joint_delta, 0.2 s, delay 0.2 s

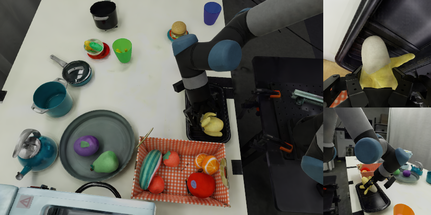R joints -216 -70 124 -107 -79 13, 354 -36 49, -37 51 -78, -80 -59 -1, 47. Camera 499 274 750, 2 -46 -89, -100 -7 1

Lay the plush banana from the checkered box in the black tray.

R500504502495500501461
